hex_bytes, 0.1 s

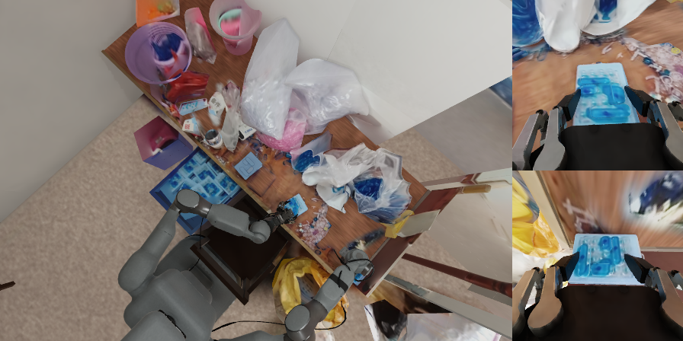R 519 1379 -313, 36 87 -34, 69 0 72, 83. L 207 1418 5, 61 71 36, 51 0 -86, 77. Camera 1436, 1 99 15, 100 -1 0

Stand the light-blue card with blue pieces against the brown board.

7E57FE813800800800960800800800800800800A25
